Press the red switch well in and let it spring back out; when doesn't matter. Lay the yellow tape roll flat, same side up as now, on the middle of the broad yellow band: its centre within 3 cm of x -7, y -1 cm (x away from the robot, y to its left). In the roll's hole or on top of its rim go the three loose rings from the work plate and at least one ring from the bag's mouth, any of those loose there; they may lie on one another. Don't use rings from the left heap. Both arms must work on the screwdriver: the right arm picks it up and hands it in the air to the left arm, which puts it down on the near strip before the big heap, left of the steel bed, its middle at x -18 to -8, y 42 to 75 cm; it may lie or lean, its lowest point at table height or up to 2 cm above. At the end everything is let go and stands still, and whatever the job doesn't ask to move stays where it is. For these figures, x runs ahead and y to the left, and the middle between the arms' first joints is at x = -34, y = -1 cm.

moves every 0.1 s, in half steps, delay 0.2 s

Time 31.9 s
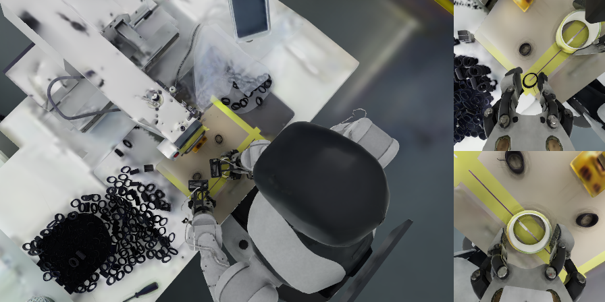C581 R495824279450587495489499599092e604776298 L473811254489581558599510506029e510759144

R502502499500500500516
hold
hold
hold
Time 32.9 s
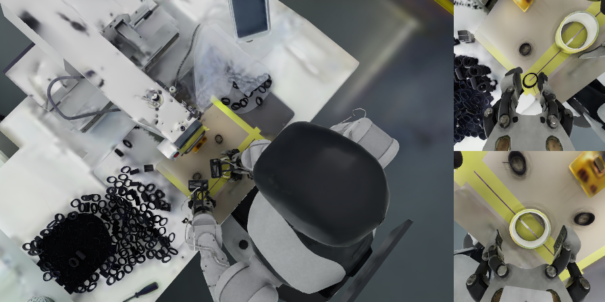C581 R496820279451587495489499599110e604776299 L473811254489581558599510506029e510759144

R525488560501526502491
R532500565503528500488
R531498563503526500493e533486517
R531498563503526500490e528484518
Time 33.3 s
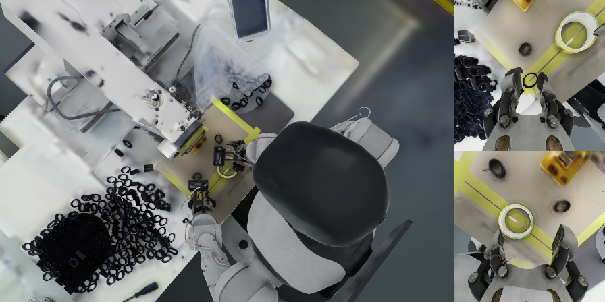C581 R499815288450587502502498600102e607775300 L473811254489581558599510506029e510759144

R531498563503526500493
R532498562502528499490
R531498563502528499493
R531498563503526500490
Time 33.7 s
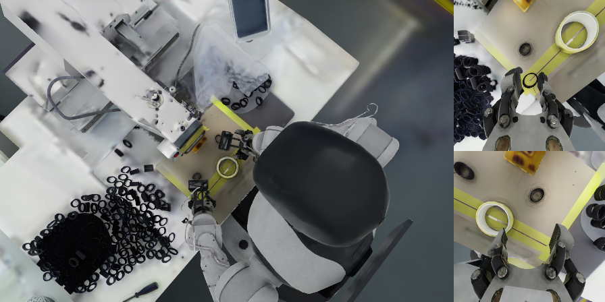C581 R505815301451586513521497598090e613772302 L473811254489581558599510506029e510759144

R531498563503526500493
R531498563503528500490 L514502520500504500490
R531498563503528500493e516488513 L528504539502506499490
R531498563502526499490e514488517 L541506557502508499490
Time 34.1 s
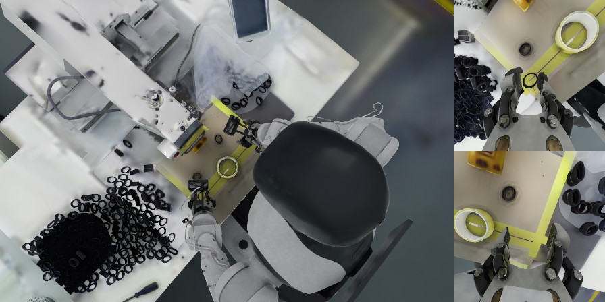C581 R512814315456586525542495591077e618770302 L473811255489581558599510505029e510760145

R531496563503526497493 L544508560500510500490
R532498565504528499490 L545508564502510499490
R533500564503528500493 L545508564502510499490
R532500565502526499490 L545508564499510498490
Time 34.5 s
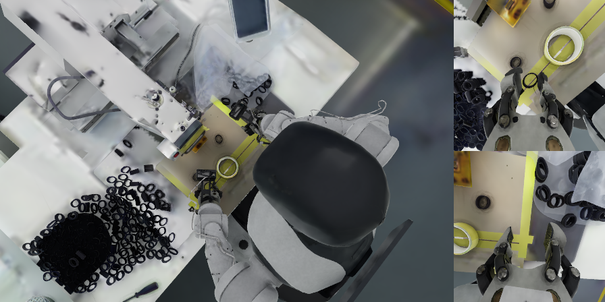C581 R518814327462586534558494581065e620769304 L480812265492580559599510500029e509765152

R529500562502526499493 L544506560499508498490
R520500538502516499500 L530502541
R516500534503514500493 L525506532502506499490
R519500534500516500494e497508481 L522510531
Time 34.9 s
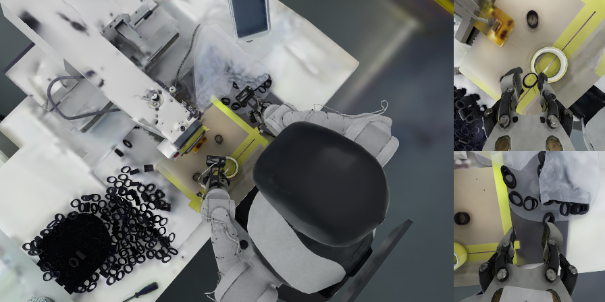C581 R524814339469585542572492569055e621768304 L488813276495581559599510495029e509770162

R518500537500516500500e495510478 L523510533500506500490
R514500525500512500500 L521506527
R511502522502508499495 L514510517
R510502518500508500495 L511514509
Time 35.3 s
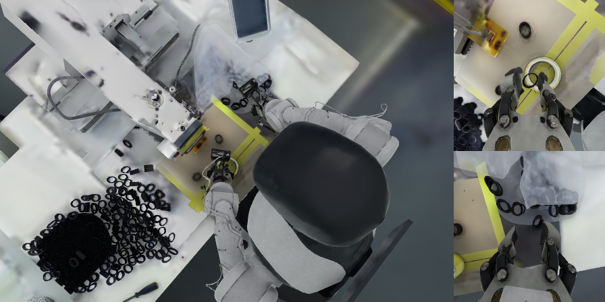C581 R527813345472585545577492563049e621769302 L492814282497580560599510492029e509771167

R509500516500508500500e493508482 L508514506
R506500513500506500500e492510481 L505510506
R505502509 L505508506
R506500510500504500500 L505510506
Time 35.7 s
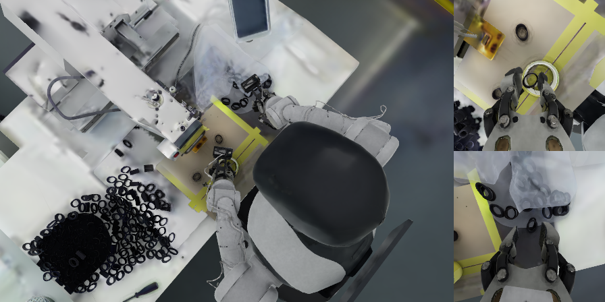C581 R529813349475585547581491558044e620770300 L493817284497580560599510491029e510772169

R506500510500506500500 L507510505
R505502509 L507508505
R502500506e491508484 L505506503500502500517
Re492510481 L505504503500502500517
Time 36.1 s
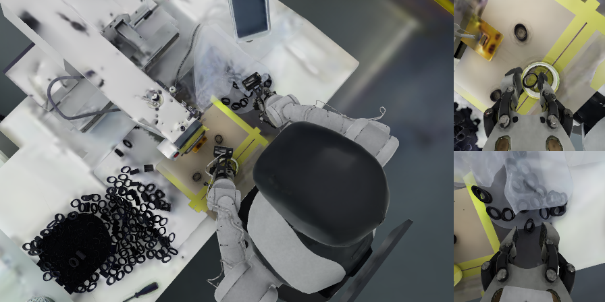C581 R530813350477585548582491556044e620771299 L494818284497580560599510491029e510772169

L504502502500502500515
hold
hold
hold
